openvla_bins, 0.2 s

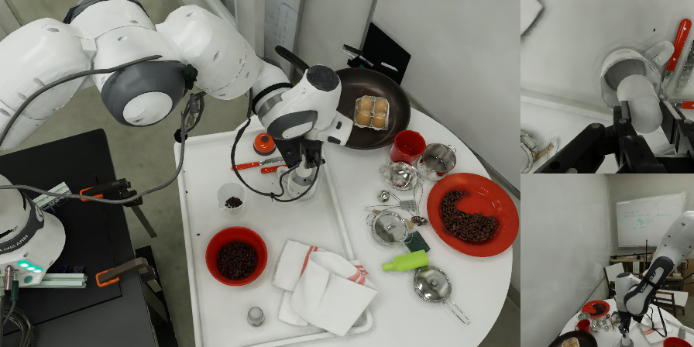R 121 -38 1231, -2 46 89, -41 -82 41, 33. Camera 1252, 0 -46 -89

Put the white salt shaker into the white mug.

129 128 128 128 128 128 0
